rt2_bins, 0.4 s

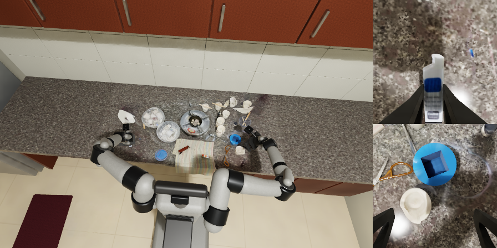R 452 -393 120, 34 37 -87, 74 -68 0, 89. L 414 403 60, 33 8 -94, 21 -98 -1, 20. Camera -149 -26 1298, 51 3 -86, 8 -100 1

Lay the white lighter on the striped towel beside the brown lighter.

0 128 128 128 128 128 128 0 117 83 129 126 129 104 233
